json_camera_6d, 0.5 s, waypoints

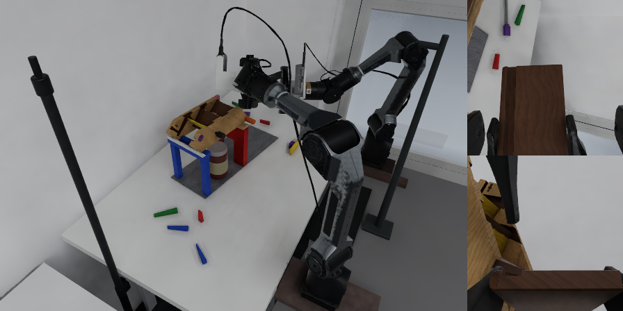R 87 -203 1027, -99 0 -14, 2 -98 -17, 63. L 46 -212 979, 6 -17 98, 4 -98 -17, 85. Camera 775, 0 -78 -63
{"right": {"position": [0.087, -0.203, 1.027], "rotation": [0.137, 0.176, -0.975, 0.019, -0.984, -0.175], "gripper": 0.063}, "left": {"position": [0.046, -0.212, 0.979], "rotation": [-0.998, -0.046, 0.048, 0.037, -0.985, -0.170], "gripper": 0.085}}

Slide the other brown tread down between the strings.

{"right": {"position": [0.091, -0.212, 1.010], "rotation": [0.199, 0.190, -0.961, 0.064, -0.981, -0.181], "gripper": 0.022}, "left": {"position": [0.049, -0.211, 0.984], "rotation": [-0.995, -0.086, 0.049, 0.077, -0.983, -0.166], "gripper": 0.086}}
